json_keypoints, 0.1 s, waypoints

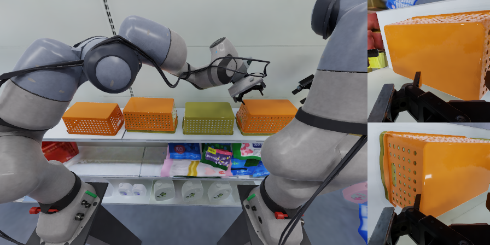R 431 -607 198, 0 64 -77, -4 77 64, 88. L 427 -393 195, 1 -63 -77, 3 77 -63, 88. Camera -210 -63 643, 72 2 -69, 2 -100 -1
{"right": {"points": [430.7, -684.2, 289.8, 433.0, -648.4, 163.2, 428.6, -565.8, 232.6]}, "left": {"points": [426.0, -316.8, 287.4, 428.9, -351.1, 160.4, 425.3, -434.6, 228.7]}}

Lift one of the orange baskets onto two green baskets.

{"right": {"points": [426.3, -678.7, 261.4, 429.0, -643.7, 134.6, 424.7, -560.6, 203.4]}, "left": {"points": [424.0, -315.8, 258.1, 427.0, -350.3, 131.2, 423.3, -433.7, 199.7]}}
